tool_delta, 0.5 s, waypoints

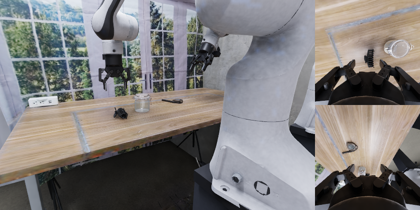R 231 39 977, -42 87 -27, 54 -1 -84, 85. L -197 118 768, 0 100 3, 94 -1 34, 80. Camera 250, 0 25 97, 100 0 0

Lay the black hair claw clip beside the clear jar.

R500500500500500500500 L486505475501496498501
